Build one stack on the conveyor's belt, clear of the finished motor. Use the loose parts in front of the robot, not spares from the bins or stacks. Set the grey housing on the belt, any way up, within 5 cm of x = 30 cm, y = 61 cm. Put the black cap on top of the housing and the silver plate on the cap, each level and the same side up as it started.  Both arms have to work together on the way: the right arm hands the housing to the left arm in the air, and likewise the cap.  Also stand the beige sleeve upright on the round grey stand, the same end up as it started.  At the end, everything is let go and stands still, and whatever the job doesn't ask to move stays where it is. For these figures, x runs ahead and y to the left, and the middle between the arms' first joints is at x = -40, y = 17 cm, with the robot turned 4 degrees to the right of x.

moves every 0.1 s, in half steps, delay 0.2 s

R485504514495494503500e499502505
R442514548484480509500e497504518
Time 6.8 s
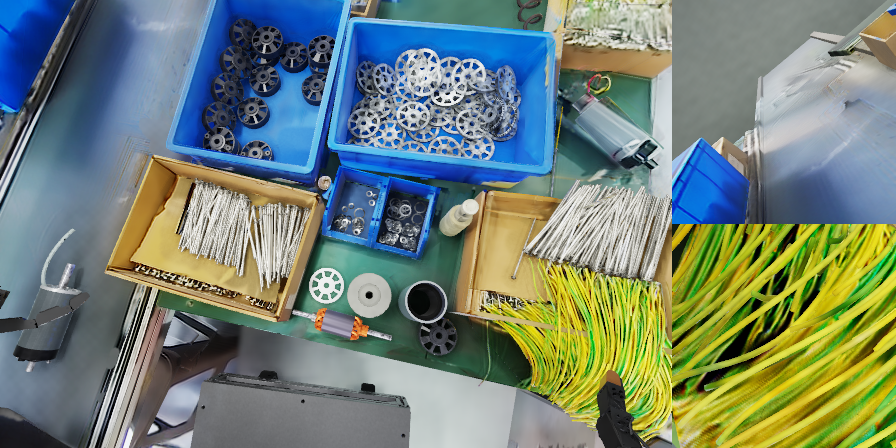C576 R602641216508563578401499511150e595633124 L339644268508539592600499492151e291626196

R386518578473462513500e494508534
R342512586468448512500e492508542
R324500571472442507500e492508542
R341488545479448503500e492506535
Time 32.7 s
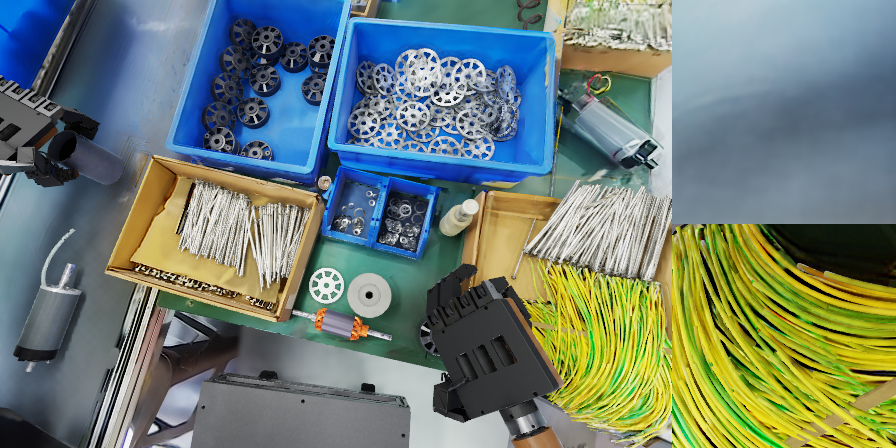C576 R546659239549587506489513401101e620625155 L349658324489598485478512597047e335631210

R482510485e479516480 L502510499501500506500
R480510482e475516477 L503512498501502506500
R485508486 L502510499
R487512489 L502510499500500504500
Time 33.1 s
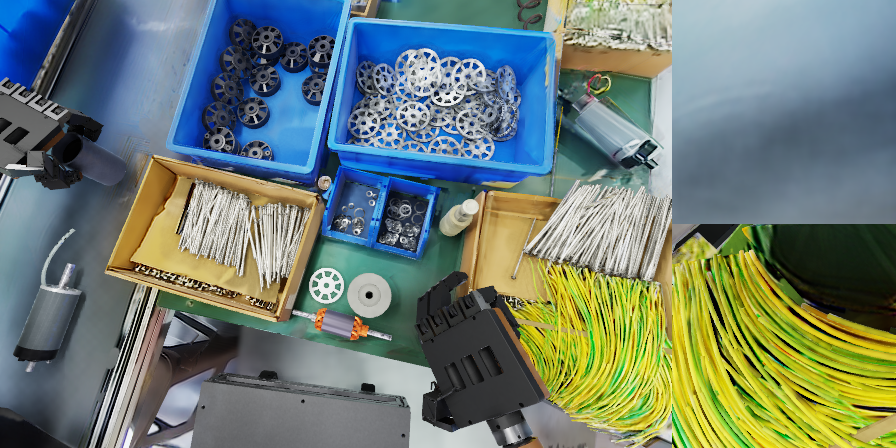C576 R543661236549587506489513401101e616627153 L349660324485598486478510597047e336632208

R486518487 L500510500501500506500
R485520486 L500512500501500506500
R489516490 L500510500
R493518492e488508479 L502510499
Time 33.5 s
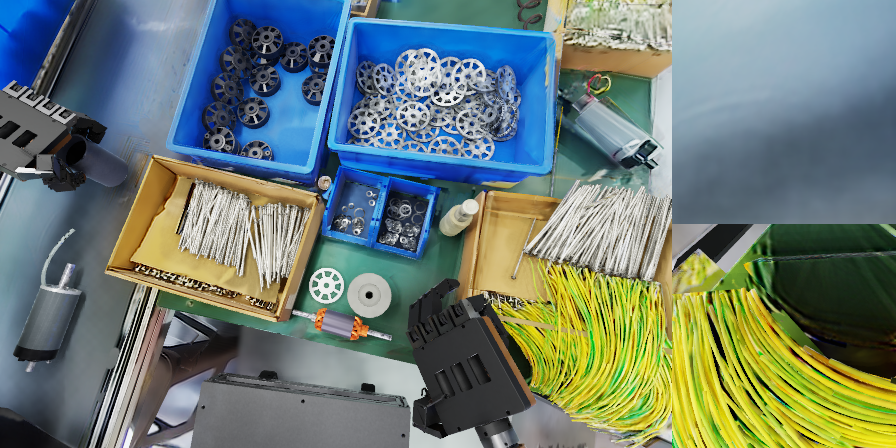C576 R540664233549587506489513401101e613629151 L349662324481597487478508597047e336632207

R493522492e489508477 L502510499
R493524492 L500510500
R495522496 L500510500
R498520497 L499508498
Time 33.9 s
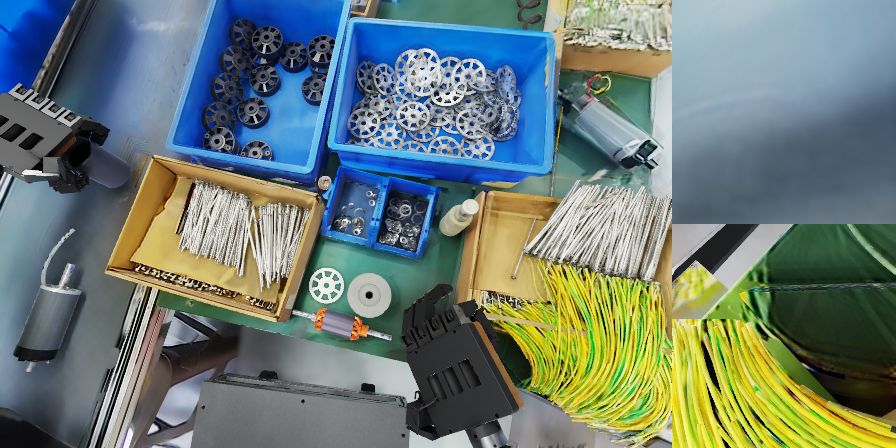C576 R538668231549587506489513401101e612630147 L350664323480597487477508597047e337633207

R499518498 L499508498
R499516498 L500508500
R499514498 L500508500
R500514500 L500506500
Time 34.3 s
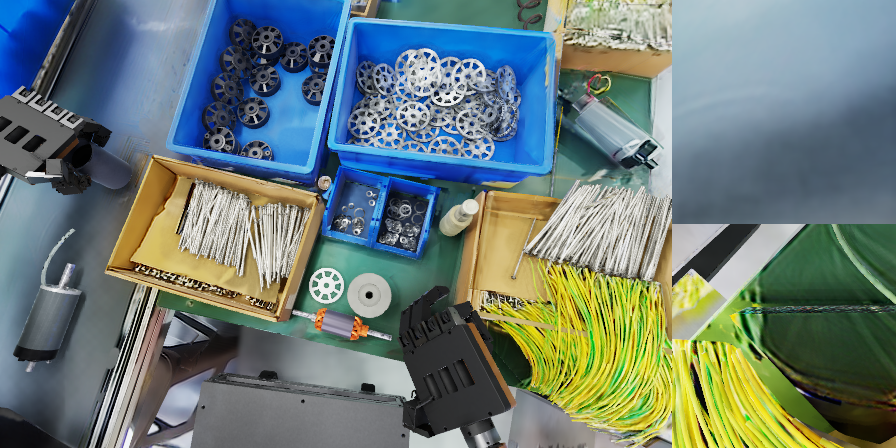C576 R537672231549587506489513401101e611630147 L349666323480597487477508597047e336633206

R500512500 L502506499
R500510500e494504490 L500504500
R500508500e494504490 L500504500
R500510500
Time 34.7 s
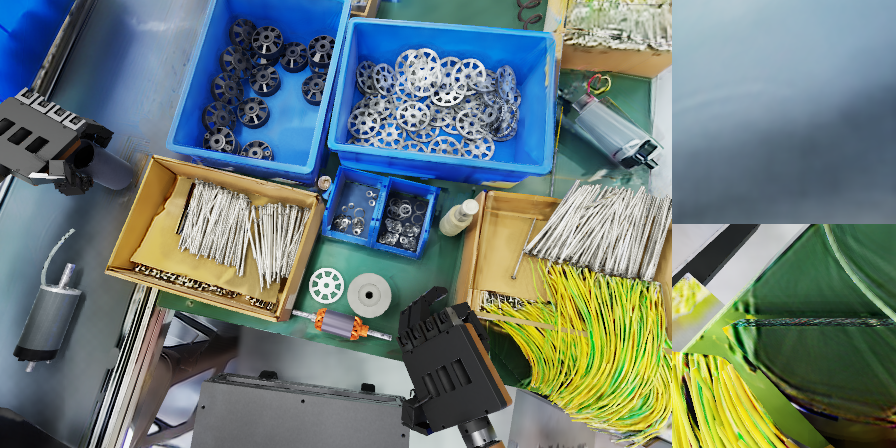C576 R537675231549587506489513401101e611630146 L350667323480597487477508597047e336633206

R500508500 L500504500
R500506500 L500504500
R500508500 L500504500
R500508500
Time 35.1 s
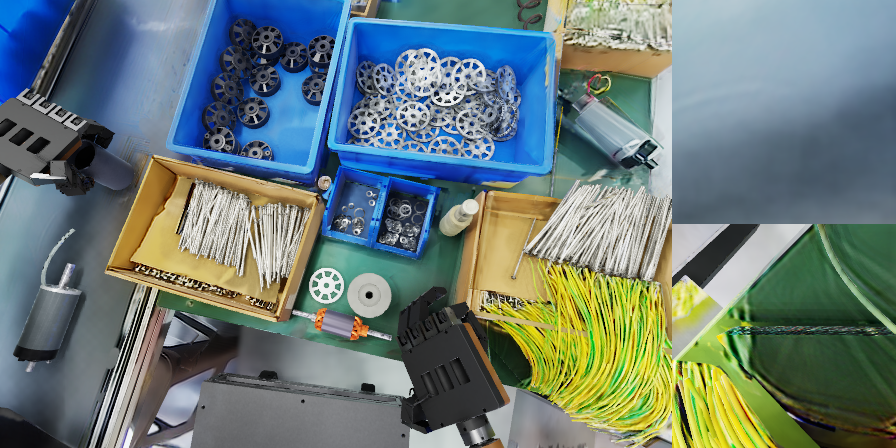C576 R537677231549587506489513401101e611630145 L350668323480597487477508597047e336633206

R500506500 L500502500
R500504500 L500502500
R500504500 L500502500
R500504500 L500504500
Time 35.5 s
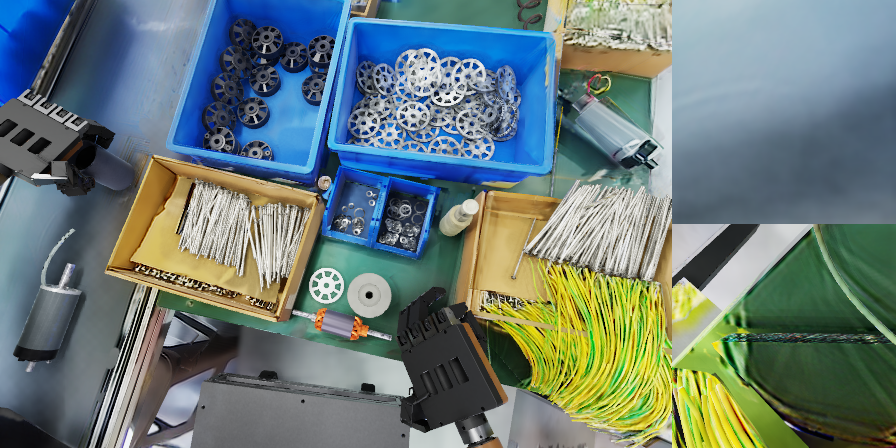C576 R537678230549587506489513401101e611630145 L350668323480597487477508597047e336633206

R500504500
R500504500
R500504500 L500502500
R500506500
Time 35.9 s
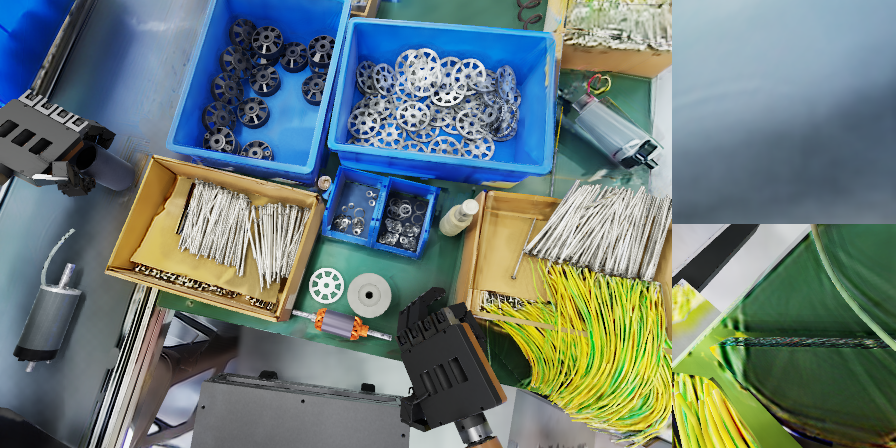C576 R537679230549587506489513401101e611630145 L350669323480597487477508597047e336633205

R500506500 L500504500
R500504500
R500504500
hold
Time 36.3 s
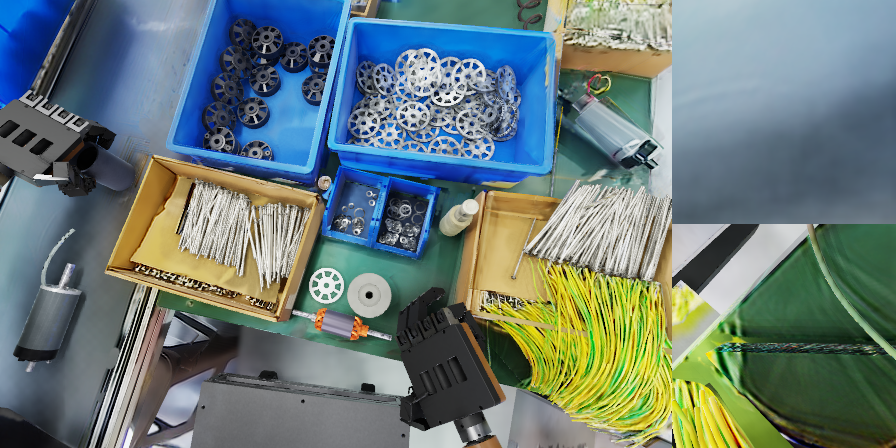C576 R537680230549587506489513401101e611630145 L350669323480597487477508597047e336633205

hold
hold
hold
R500500500500500500460 L500500496501500502540
R500500500500500500460 L501500490501500502540
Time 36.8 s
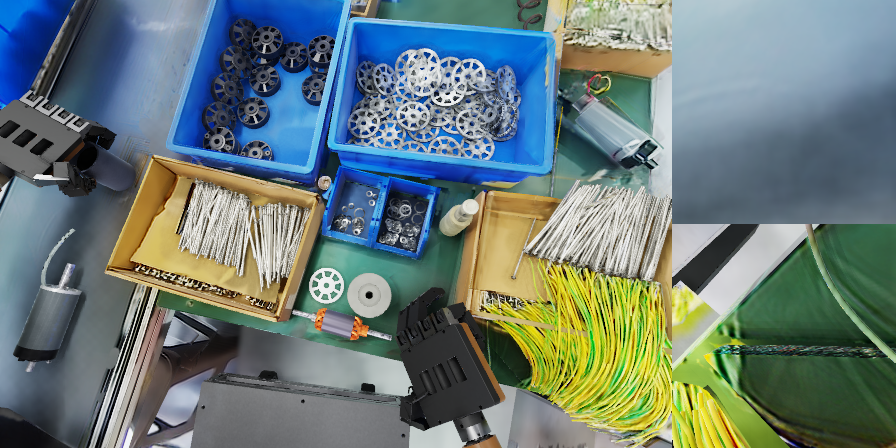C576 R537680230549587506489513401101e611630145 L350669323480597487477508597047e336633205

R500488500500500500487 L499492491500500500532
R500476500 L498480497500500500518
R500472500 L499476498500500500506
R501472502 L500476500
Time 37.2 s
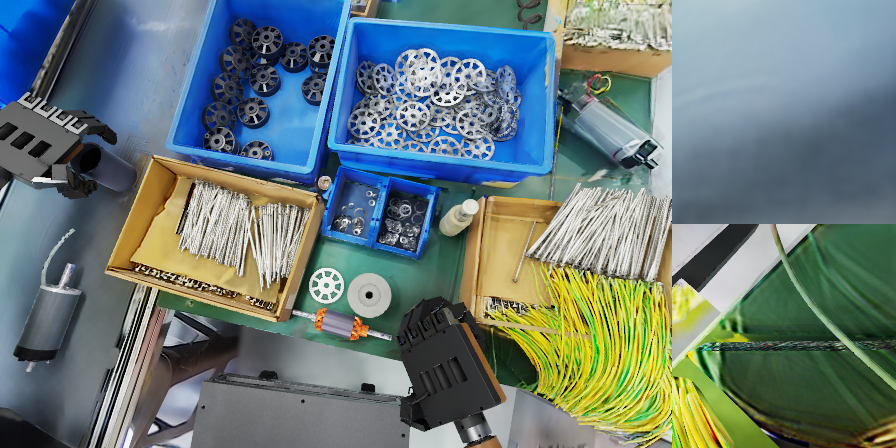C576 R537679230549587506489513401061e611630145 L350668322480597488477508597097e336634204

R500472500 L500476500
R500472500 L499476498
R500478500 L499480498
R500478500 L498480501
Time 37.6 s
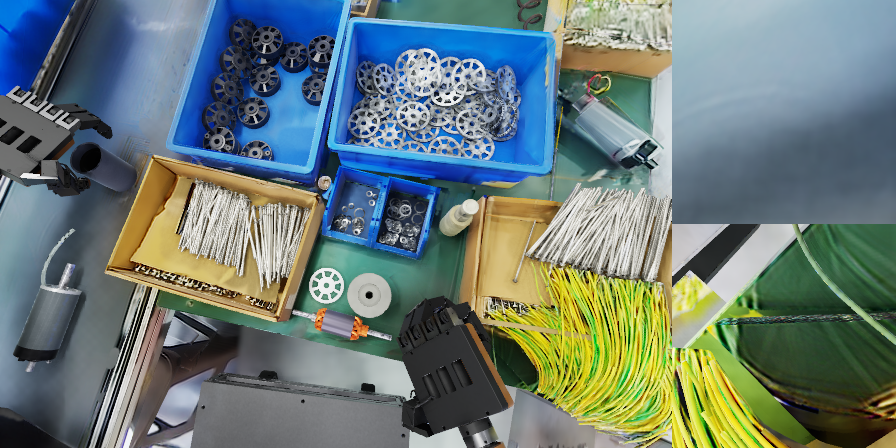C576 R537673230549587506489513401059e611630145 L350662322480597488477508597104e337633205

R500472500 L500476500
R498472501 L499476498
R498474501e489506493 L499476498
R500472500e490504494 L500476500
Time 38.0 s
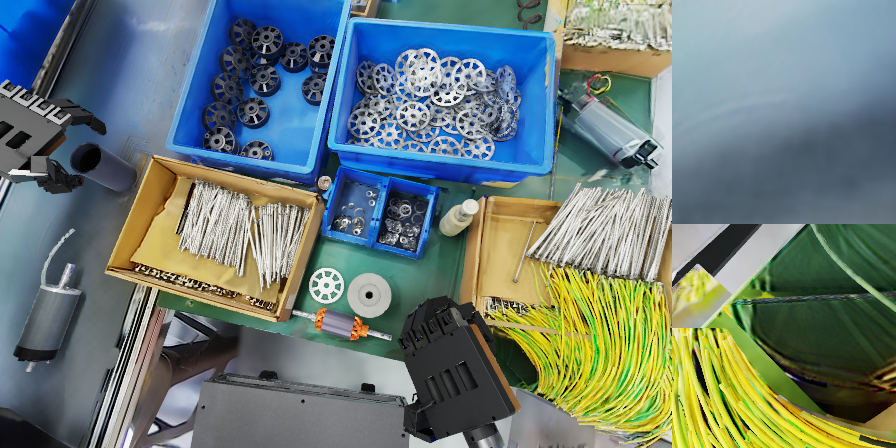C576 R537668230549587506489513401059e610630145 L350658322480597488477508597104e337633207

R499472498 L498476501
R497476499 L497478499
R497488499 L499488498
hold
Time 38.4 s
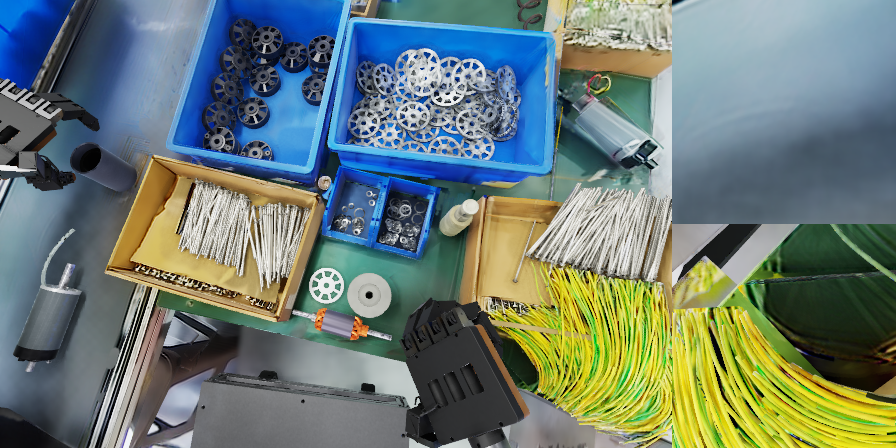C576 R537661230549587506489513401058e608631145 L350653321480597488477508597103e337632208

hold
hold
R496500505e494502510
R481496518499504503500e482504536
R463488536498510508500e466506569
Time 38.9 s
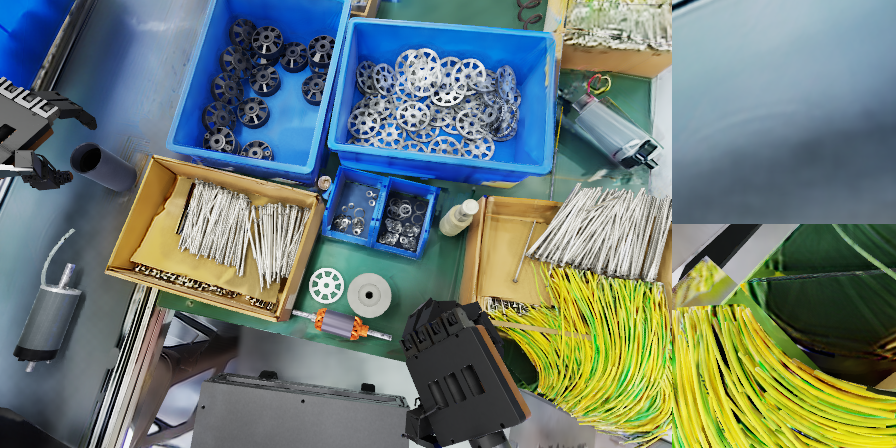C576 R537660230549587506489513401058e608631145 L349652321480597488477508597103e337632209

R450476550499512510500e454500596
R447466559499512510500e446490610
R449456563501514509500e444478614
R455450561503514505500e442468610
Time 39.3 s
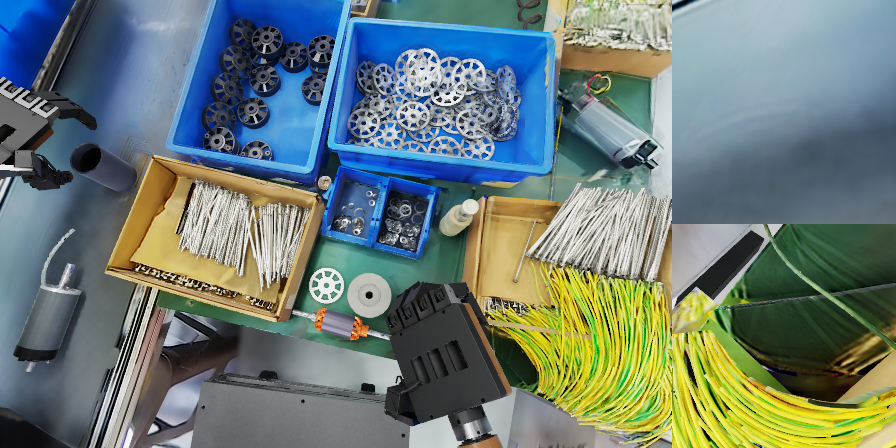C576 R529658239544590500481510402058e600631162 L349652321480597488477508597103e337632209

R464448553504512502500e449462595
R476454542504512502500e460466570
R486468527505508501500e474476543
R494486510e491490517
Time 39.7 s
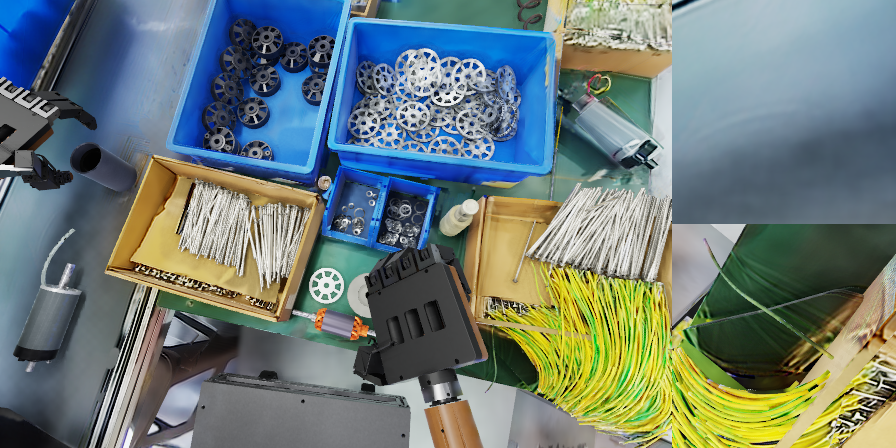C576 R521648250540591496470510405058e589626182 L349652321480597488477508597103e337632209

hold
hold
hold
hold
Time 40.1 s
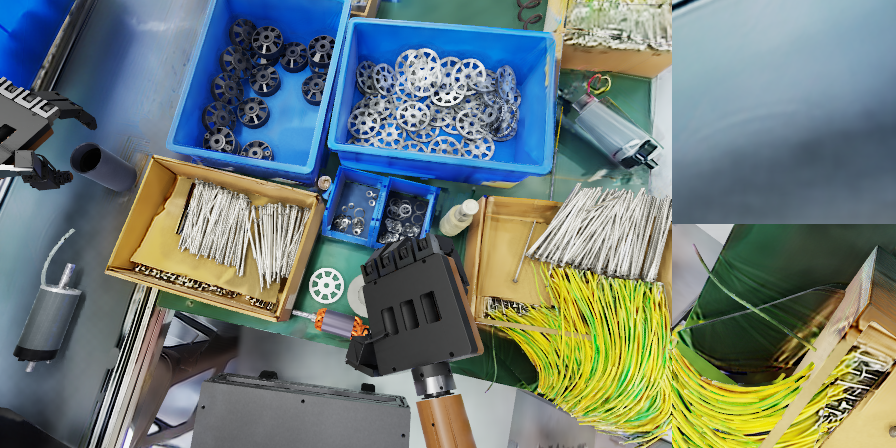C576 R519645252540592497468512406058e586622188 L349652321480597488477508597103e337632209

R497484523502504503500e491492512
R495440579513518514500e473472541
R492384637526532524500e455446570
R494336664533538532500e443422584
R501314657533536536500e443412580
R504330623526530533500e452418561
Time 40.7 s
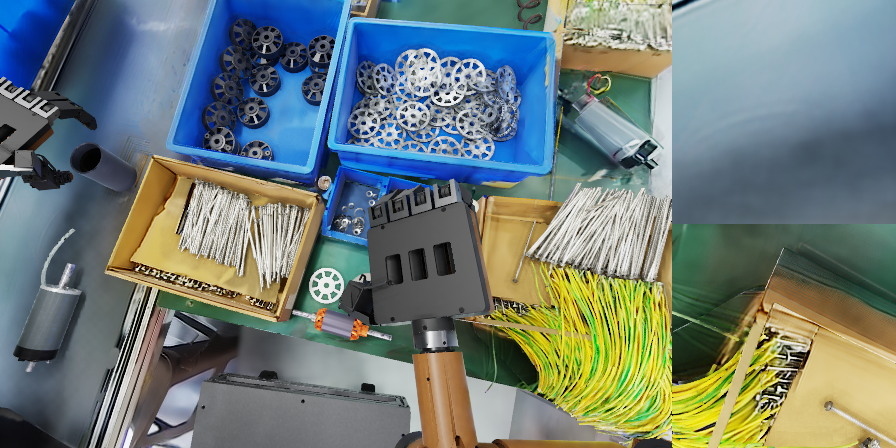C576 R518633269530595502454516413058e581617195 L349652321480597488477508597103e337632209

R505386571518518522500e468444537
R501454525508506509500e489478513
R500492504
hold
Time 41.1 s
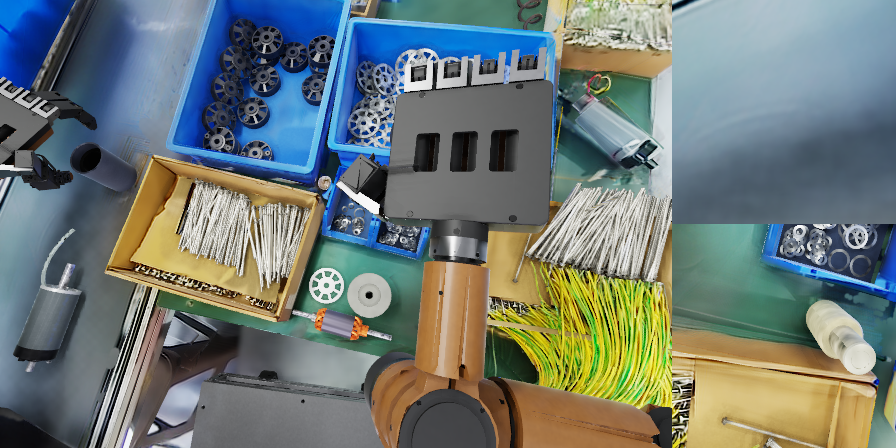C576 R519599295509598516432518429058e572601208 L349652321480597488477508597103e337631209

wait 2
L518488508504508502500e501496506
L570456524512524505500e506484526
L628414536522542510500e513468546
L666380537531554517500e516454563
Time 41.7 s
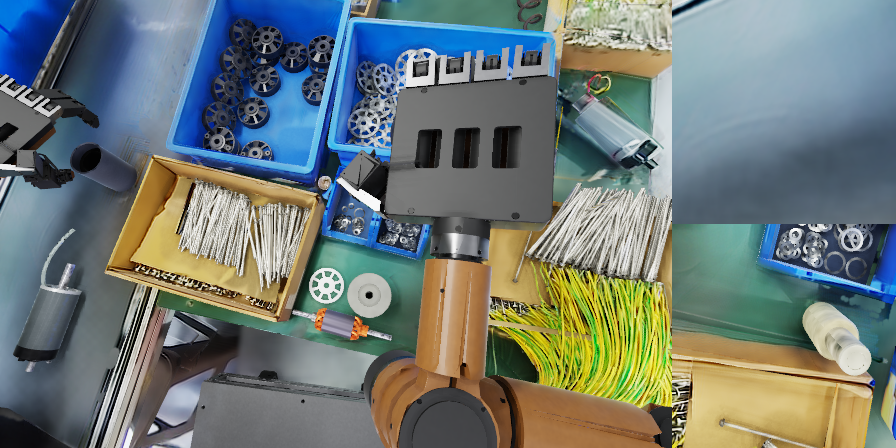C576 R519599295508598517432518429058e571600208 L354649323478597491483505598103e338630211

L678364528534560519500e516444567
L669362512538558522500e513440566
L643376500537552520500e509442555
L603408493529540518500e505454541
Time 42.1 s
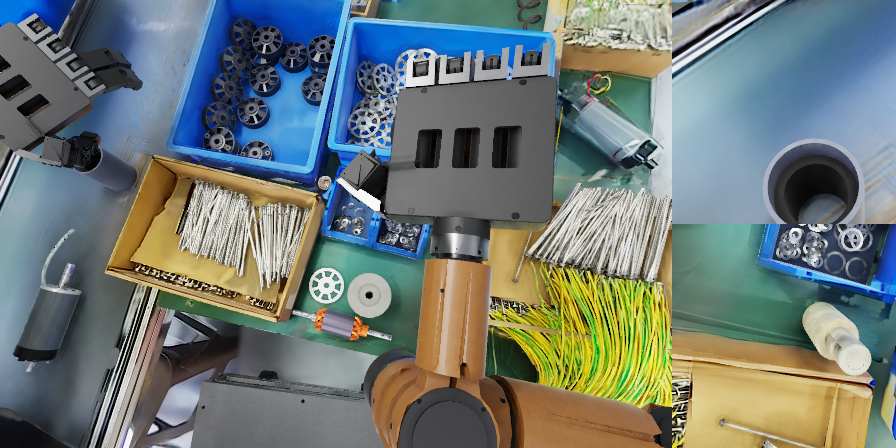C576 R519599295508598517432518429058e571600208 L388624329468591525524482595104e341621223

L561444494518522510500e503470526
L521478497506508503500e501490509
L503496498
hold
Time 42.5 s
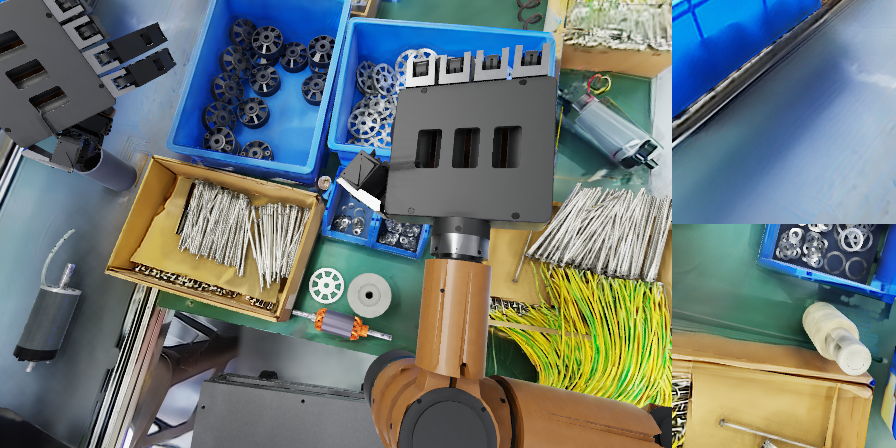C576 R519599295508598517432518429058e571600208 L407607328468581549549470582104e342612231

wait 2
L508506502501500502500e505502497
L533520501505504509500e518500494
L569538495510510517500e532500491
L600552485517514525500e546498487
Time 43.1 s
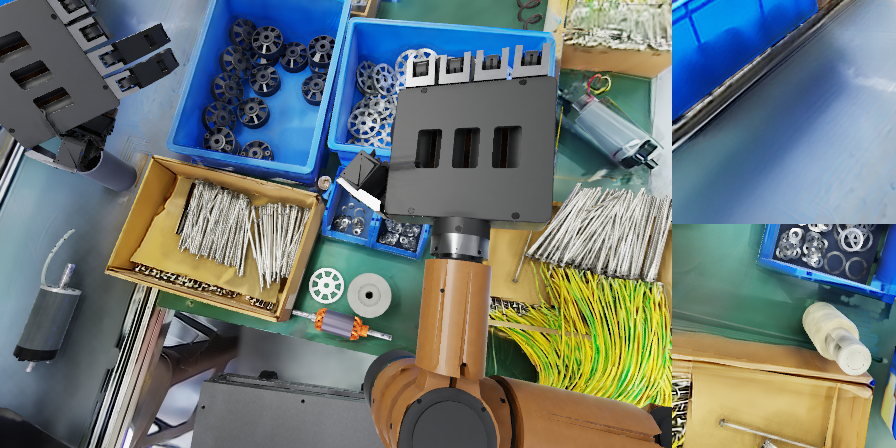C576 R519599295508598516432518429058e571600208 L409608328467580551550469581104e344612230

L627558475524520533500e555494484
L648556460530528540500e563488481
L663546442540532544500e568484478
L671532423550536545500e568482474
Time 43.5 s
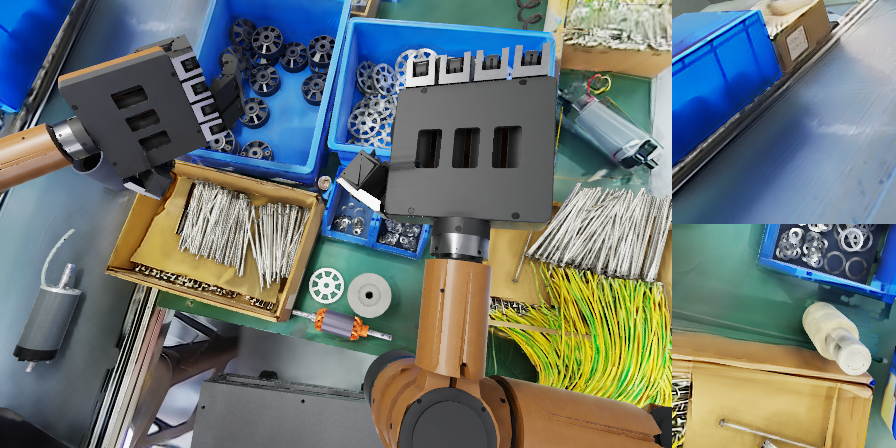C576 R519599295508598516432518429058e571600208 L432620325458561567567470568104e353611227

L672516406558542547500e567480472
L666500396561544545500e563476473
L653486390562542538500e557476474
L634480392560540532500e546478475
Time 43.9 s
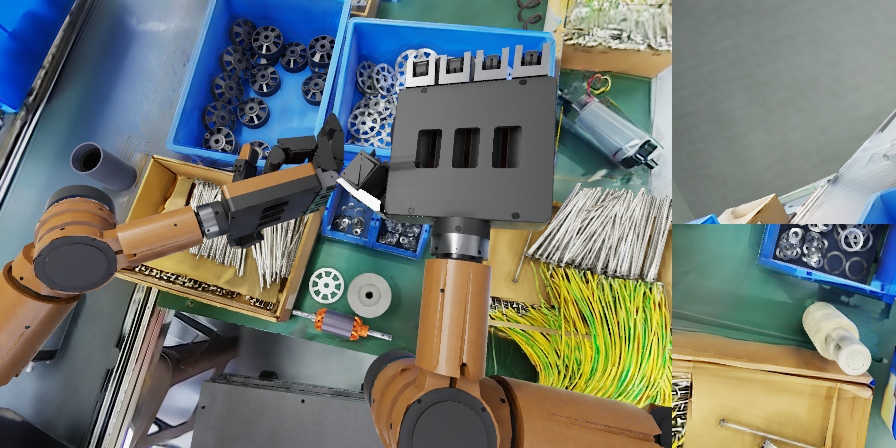C576 R519599295508598516432518429058e571600208 L468625308468513594591478534104e367607222

L607478402555534526500e537480481
L576482421541526518500e526484485
L543488451522516510500e516492491
L516496484506504503500e507496496
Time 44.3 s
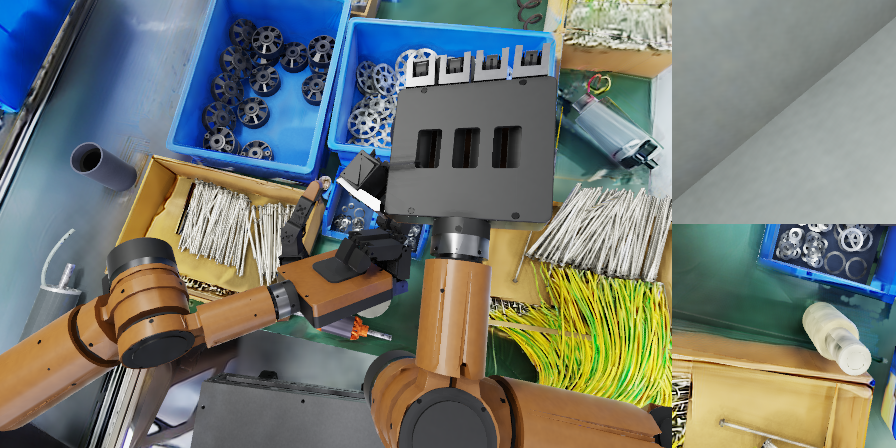C576 R519599295508598516432518429058e571600208 L494621287497467594600493501103e377603217

L503500498
hold
hold
hold
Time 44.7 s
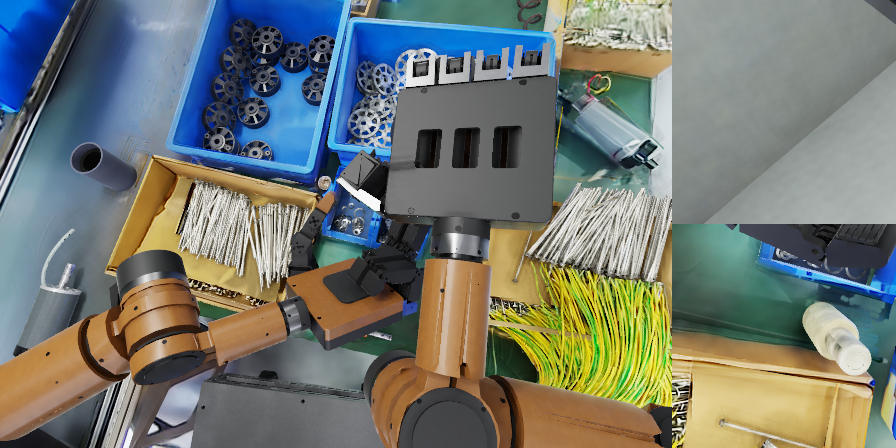C576 R519599295508598516432518429058e570601208 L498620283502462592600496496103e378602216

R463556476492498491500e470512488
R396648422482496473500e416534456
R388652403486494471500e406536446
R444568447495496487500e455518471
R488512488
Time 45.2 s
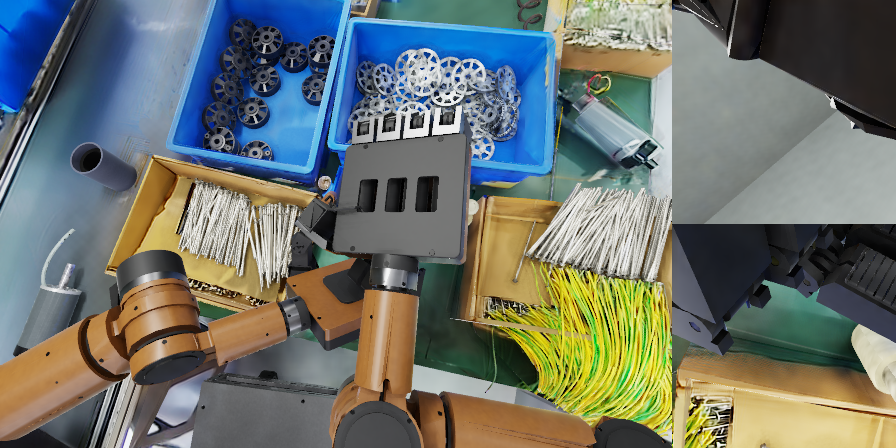C576 R506618285520598509435520426058e562604204 L498620283502462592600496496103e378602216

hold
hold
hold
L500500500503500501460
L500500500502500499460
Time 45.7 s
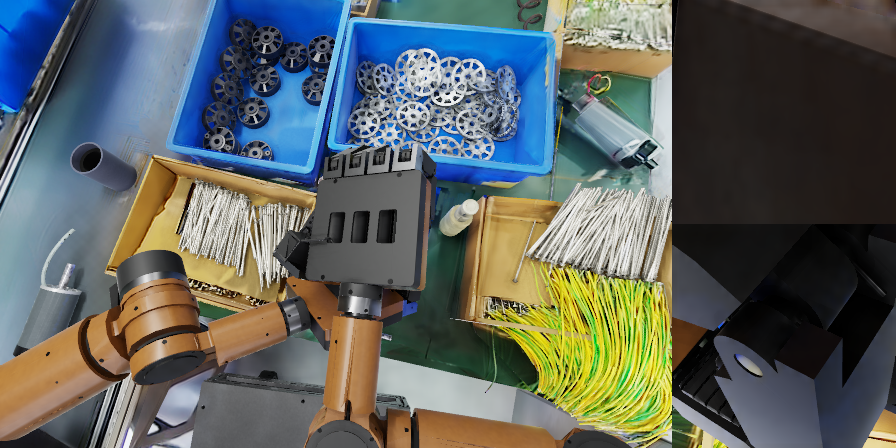C576 R502623281523597508437521425058e557606200 L498620283502462592600496496103e378602216

R505502501 L500500500500500500486
R506502503
hold
hold
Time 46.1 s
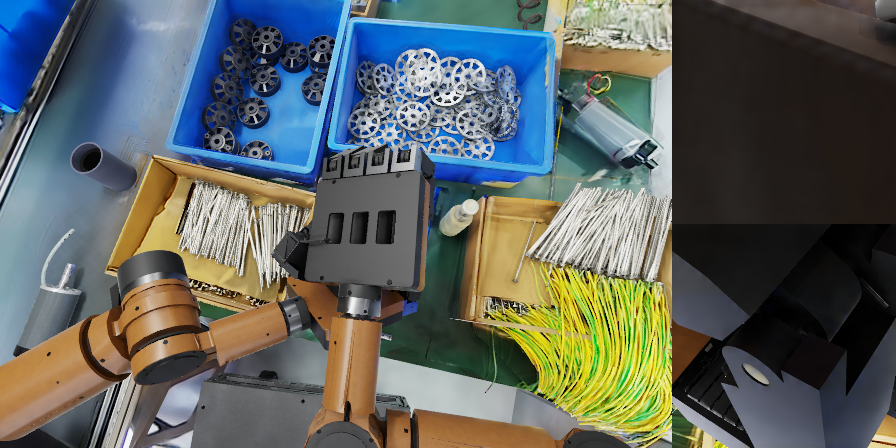C576 R502623281523597508437521425058e557606200 L498620283502461592600496496059e378602216

hold
hold
R502500499499500498539
R502500499499500498539
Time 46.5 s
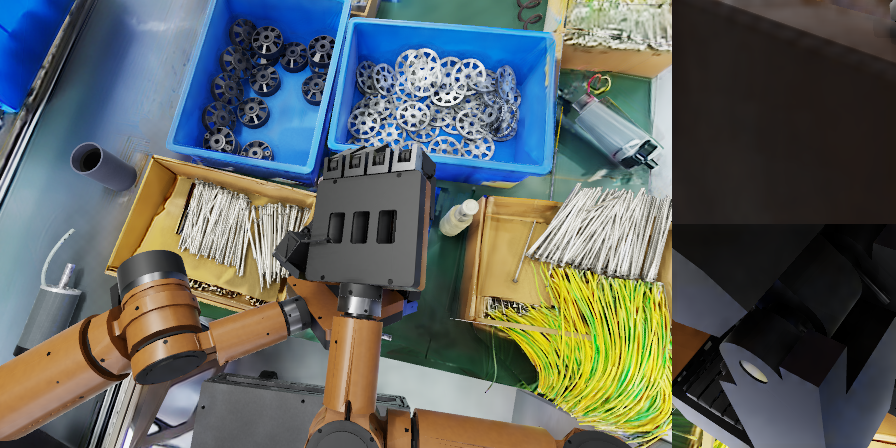C576 R502623281523597508437521425058e557606200 L498620283502461592600496496058e378601216

R500500500500500500513
hold
hold
hold
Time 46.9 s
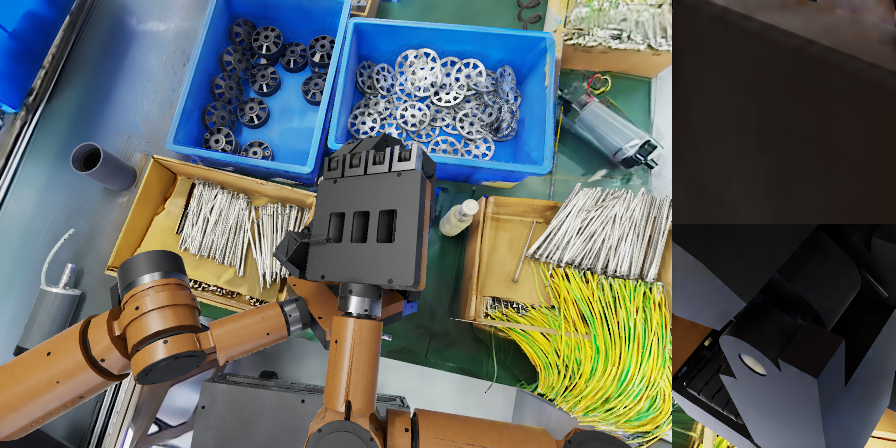C576 R502623281523597508437521425097e557606201 L498620283502461592600496496057e378601216

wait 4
R499500503497498506500e508500502
R499494505490496527500e526502508
R497478506482496552500e546502515
R498446508479494570500e562500519
R503402510483492582500e574502519
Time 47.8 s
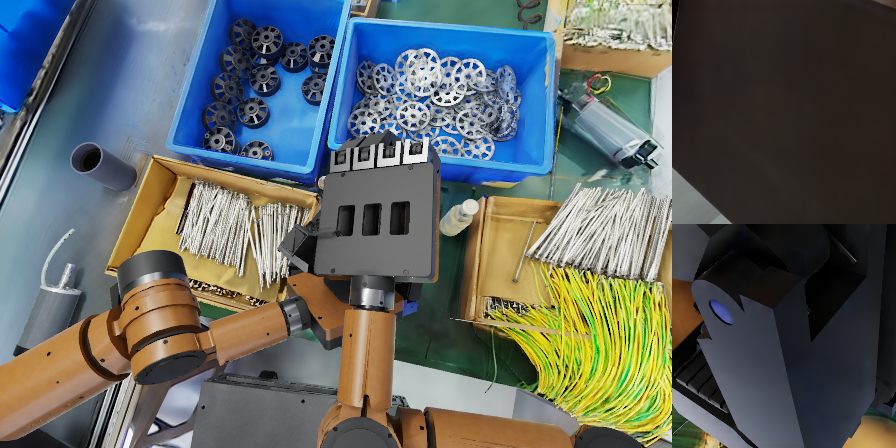C576 R501622282508600503436507423097e562606202 L498620283502461592600496496057e378601216

R517358506490490589500e580502514
R535330496498488587500e579502509
R550326487504490574500e570500505
R553350480507492556500e553498504
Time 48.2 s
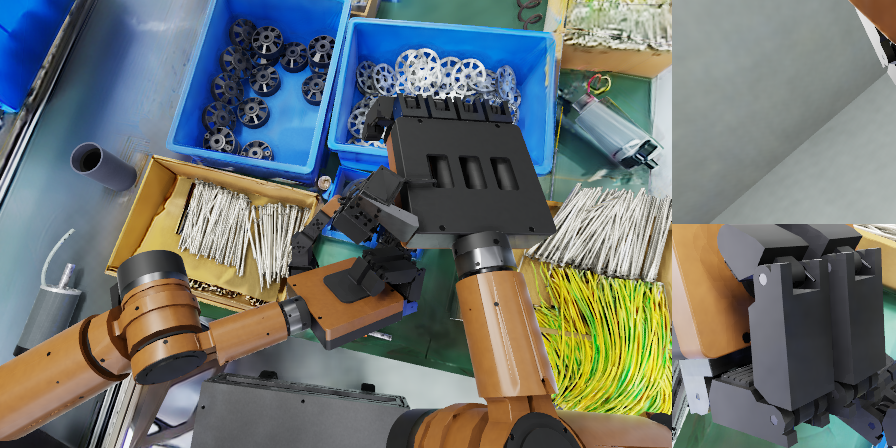C576 R503597282448585490453462420097e576606205 L498620283502461592600496496057e378601216

R536408486508496533500e532500500
R515464494503500512500e513500499
R503496498
hold
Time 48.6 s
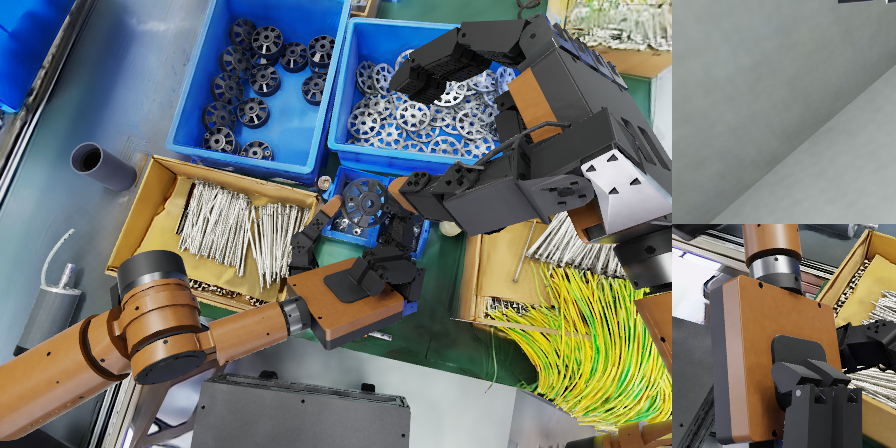C576 R511572279422562490473452417097e586606206 L498620283502461592600496496057e378601216

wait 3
L495496507496498498500e497502502
L480486526486496492500e490506506
L459470549473494486500e479512515
L439448570466494478500e470516520
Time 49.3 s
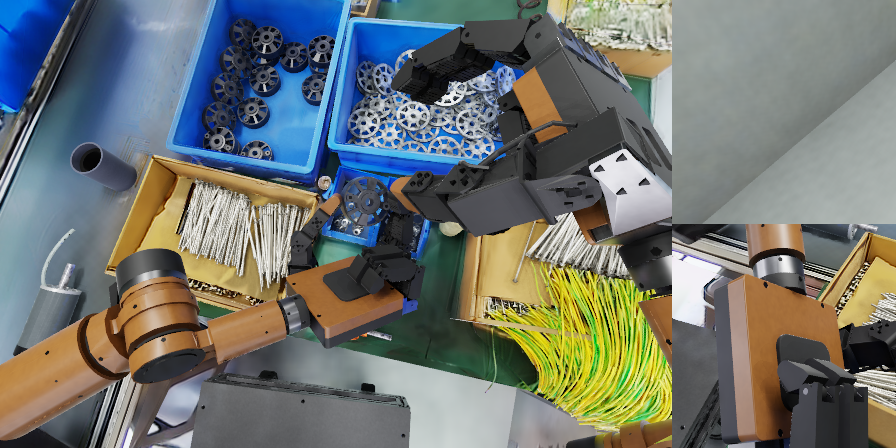C576 R511571279422562490473452417097e587606206 L497619284500463593600494497057e378602217

L420418581466498469500e461518525
L401392584472502463500e453518527
L384366579484504461500e452518528
L372348566496506461500e449516528
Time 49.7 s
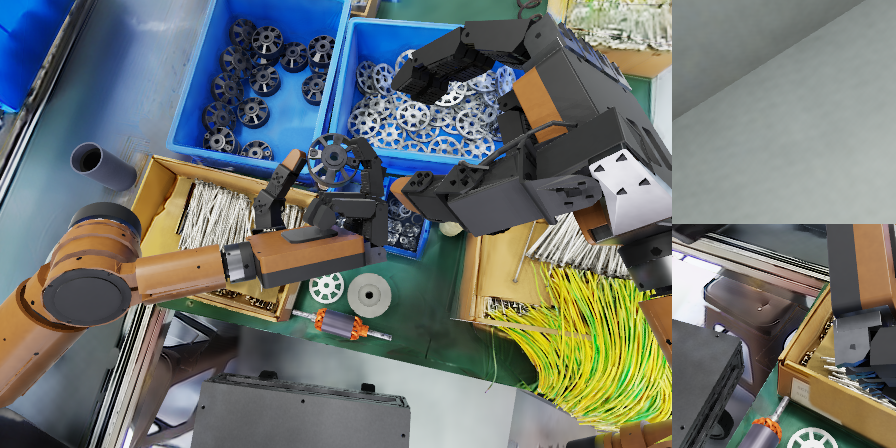C576 R511571279422562490473452417097e587606206 L483604299495487599597475502057e371605221

L367348546505508465500e451512527
L375364524512508470500e457510521
L403396508514506480500e465508516
L440438500510504489500e478504510
